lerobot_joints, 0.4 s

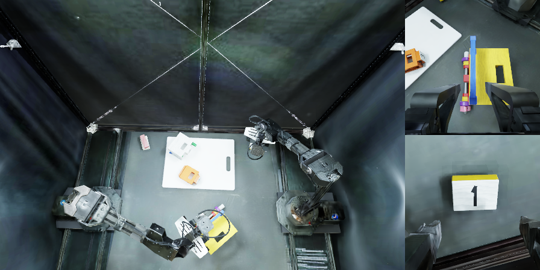R joints -62 11 18 2 59 -134, 338 -285 71, 1 1 -100, 31 95 2, 58. L joints -24 15 -5 36 67 -75, -93 -13 203, 39 -46 -80, -77 -63 -1, 38. Camera -177 10 1254, 42 -2 -91, 2 -100 3
{"right_j1.pos": -62.2, "right_j2.pos": 11.2, "right_j3.pos": 18.2, "right_j4.pos": 1.5, "right_j5.pos": 58.9, "right_j6.pos": -133.6, "right_grip.pos": 93, "left_j1.pos": -24.2, "left_j2.pos": 14.5, "left_j3.pos": -5.4, "left_j4.pos": 35.9, "left_j5.pos": 67.0, "left_j6.pos": -74.5, "left_grip.pos": 60}

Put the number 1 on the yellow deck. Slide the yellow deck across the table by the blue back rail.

{"right_j1.pos": -61.6, "right_j2.pos": 13.4, "right_j3.pos": 20.2, "right_j4.pos": 0.7, "right_j5.pos": 55.7, "right_j6.pos": -132.6, "right_grip.pos": 94, "left_j1.pos": -22.4, "left_j2.pos": 15.9, "left_j3.pos": -4.3, "left_j4.pos": 36.9, "left_j5.pos": 63.7, "left_j6.pos": -74.8, "left_grip.pos": 61}
